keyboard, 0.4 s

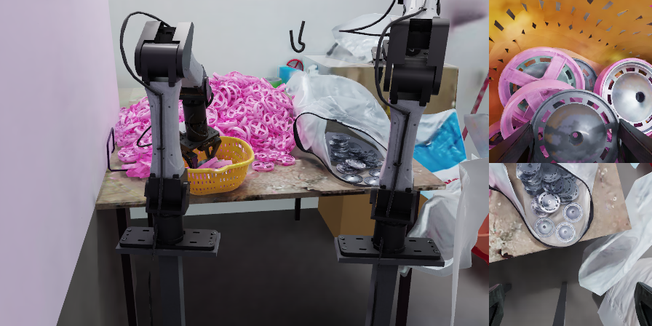R 369 247 1122, 4 90 44, 100 -1 -8, 98. L -115 497 1204, 5 96 26, 71 -22 67, 58. Camera 554, 0 38 92, 100 -1 0

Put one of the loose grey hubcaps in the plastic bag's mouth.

L> a2 r35 s6 i1 q1 x4
